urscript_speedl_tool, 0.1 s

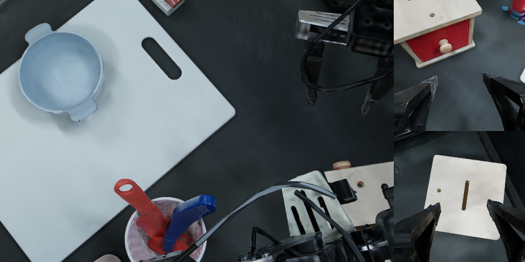R 174 585 -1, 60 77 22, 34 0 -94, 61. L 178 670 163, -14 60 -79, -98 2 19, 60. Camera 763, -1 98 18, 100 1 0

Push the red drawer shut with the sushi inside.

halt
